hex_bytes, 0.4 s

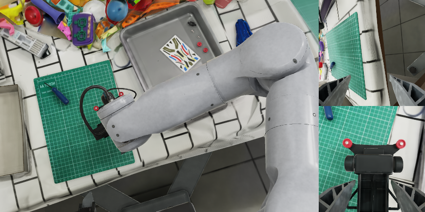R -101 1028 206, -12 97 22, 86 -1 51, 52. L -175 1061 -1, -9 67 74, 8 74 -66, 58. Camera 1105, 0 97 23, 100 0 0

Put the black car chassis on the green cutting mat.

8C0519832800800800DE1800800800800800800429
